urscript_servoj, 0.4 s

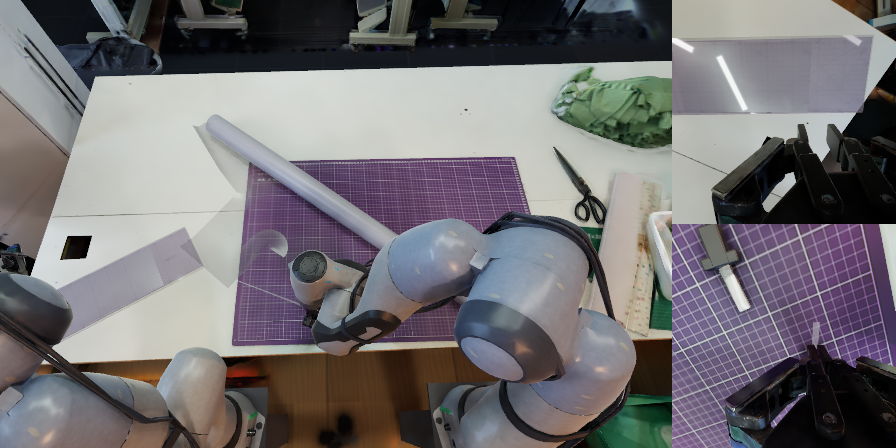R joints 24 17 27 -144 -21 158 1, 267 75 16, 0 0 -100, -93 37 0, 6. L joints 74 11 -19 -117 4 127 24, 325 783 194, 0 0 -100, -49 87 0, 27. Camera 8 32 1056, 45 -1 -89, -3 -100 0
servoj([0.4226, 0.2949, 0.4771, -2.5071, -0.3642, 2.7557, 0.0240]) # right
rq_move(238) # right
servoj([1.2987, 0.1866, -0.3307, -2.0343, 0.0651, 2.2187, 0.4228]) # left
rq_move(177) # left

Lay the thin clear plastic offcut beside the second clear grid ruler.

servoj([0.4468, 0.3274, 0.4456, -2.4997, -0.4009, 2.7783, 0.0597]) # right
rq_move(255) # right
rq_move(178) # left
